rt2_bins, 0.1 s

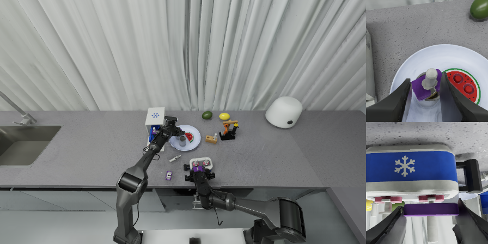R 272 -38 92, 80 7 -59, -8 100 1, 49. L 527 81 128, 72 -22 -66, -30 -95 -2, 30. Camera -64 31 822, 69 0 -73, -2 -100 -2

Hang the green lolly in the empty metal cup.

0 128 128 128 128 128 128 237 128 136 129 129 130 125 177
